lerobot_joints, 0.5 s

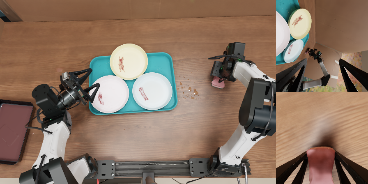R joints -11 115 69 -23 2 7, 421 -344 18, 34 -12 -93, -33 -94 0, 62. L joints 22 72 26 26 66 -92, 323 213 211, 69 -71 -13, 33 15 93, 80. Camera 24 35 898, 33 2 -94, -2 -100 -2
{"right_j1.pos": -11.2, "right_j2.pos": 115.2, "right_j3.pos": 68.6, "right_j4.pos": -23.0, "right_j5.pos": 2.2, "right_j6.pos": 7.3, "right_grip.pos": 66, "left_j1.pos": 22.1, "left_j2.pos": 71.9, "left_j3.pos": 26.2, "left_j4.pos": 26.3, "left_j5.pos": 66.2, "left_j6.pos": -91.9, "left_grip.pos": 85}

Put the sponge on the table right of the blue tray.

{"right_j1.pos": -11.3, "right_j2.pos": 114.7, "right_j3.pos": 68.3, "right_j4.pos": -22.4, "right_j5.pos": 2.1, "right_j6.pos": 7.3, "right_grip.pos": 85, "left_j1.pos": 22.1, "left_j2.pos": 71.9, "left_j3.pos": 26.2, "left_j4.pos": 26.3, "left_j5.pos": 66.2, "left_j6.pos": -91.9, "left_grip.pos": 85}
